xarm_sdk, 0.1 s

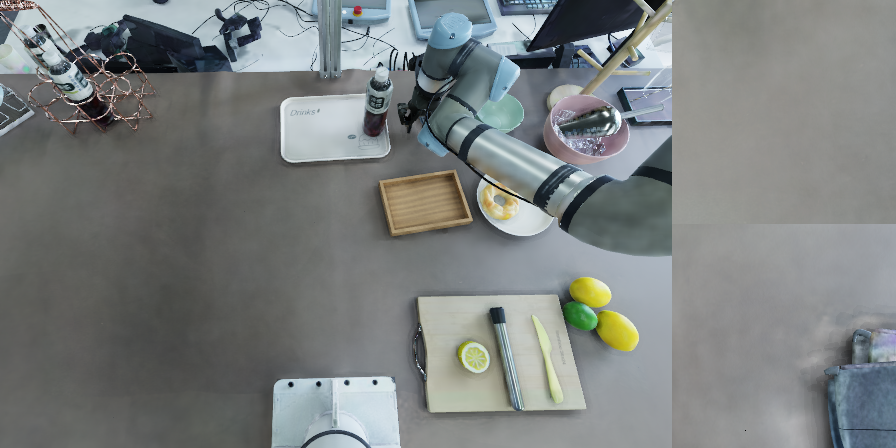R 765 -249 23, 0 0 -100, 0 -100 0, 40. L 466 835 228, -1 11 -99, -1 -99 -11, 88. Camera 175 -4 810, 36 -1 -93, -2 -100 0
right.set_servo_cartesian([764.6, -249.4, 23.4, 180.0, 0.1, 0.1])
right.set_gripper_position(384)
left.set_servo_cartesian([466.5, 835.4, 227.7, -173.5, 0.7, -0.6])
left.set_gripper_position(850)

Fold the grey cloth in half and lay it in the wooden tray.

right.set_servo_cartesian([764.4, -247.1, 14.7, 180.0, 0.0, 0.2])
right.set_gripper_position(387)
